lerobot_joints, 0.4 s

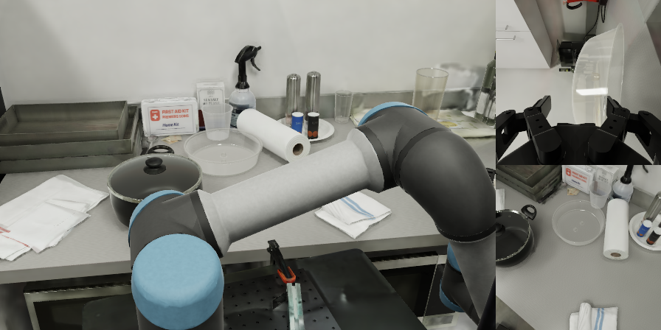R joints -257 -16 77 -242 -45 91, 470 -684 146, 85 -53 2, 2 -1 -100, 75. Camera -483 -68 734, 88 -4 -47, -5 -100 0
{"j1.pos": -257.4, "j2.pos": -16.4, "j3.pos": 77.2, "j4.pos": -242.4, "j5.pos": -44.7, "j6.pos": 91.2, "grip.pos": 88}

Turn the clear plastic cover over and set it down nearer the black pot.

{"j1.pos": -256.2, "j2.pos": -10.8, "j3.pos": 65.1, "j4.pos": -251.7, "j5.pos": -45.8, "j6.pos": 102.4, "grip.pos": 49}
